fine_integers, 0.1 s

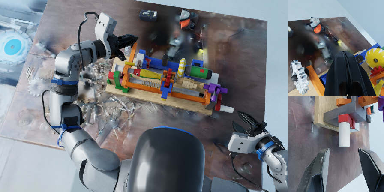R 227 -195 92, 67 53 -52, 62 -2 79, 38. L 382 140 184, 62 -73 -30, -58 -68 46, 0. Camera -1 41 859, 31 6 -95, 19 -98 0
22736,-19546,9175,15513,20157,13868,3795,38183,14050,18421,20259,-3812,11769,0

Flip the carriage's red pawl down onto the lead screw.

22732,-19538,9173,15507,20169,13858,3840,37449,11611,18457,21461,-6155,11862,0
